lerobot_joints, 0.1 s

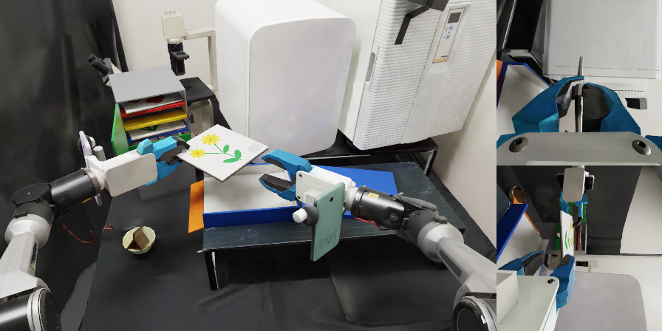R joints -6 67 -36 -79 -62 110, 363 -76 285, 65 76 -3, 2 2 100, 43. L joints 17 92 -71 91 -62 -32, 451 99 289, 65 -76 -4, 4 -3 100, 5. Camera -219 32 744, 79 -9 -61, -12 -99 -1
{"right_j1.pos": -6.3, "right_j2.pos": 66.9, "right_j3.pos": -36.3, "right_j4.pos": -79.3, "right_j5.pos": -62.4, "right_j6.pos": 109.9, "right_grip.pos": 32, "left_j1.pos": 16.5, "left_j2.pos": 91.8, "left_j3.pos": -70.6, "left_j4.pos": 90.6, "left_j5.pos": -62.0, "left_j6.pos": -32.0, "left_grip.pos": 4}

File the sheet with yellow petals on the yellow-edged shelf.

{"right_j1.pos": -4.3, "right_j2.pos": 68.3, "right_j3.pos": -38.8, "right_j4.pos": -79.8, "right_j5.pos": -60.4, "right_j6.pos": 111.4, "right_grip.pos": 32, "left_j1.pos": 16.5, "left_j2.pos": 91.8, "left_j3.pos": -70.4, "left_j4.pos": 90.7, "left_j5.pos": -62.1, "left_j6.pos": -31.8, "left_grip.pos": 0}
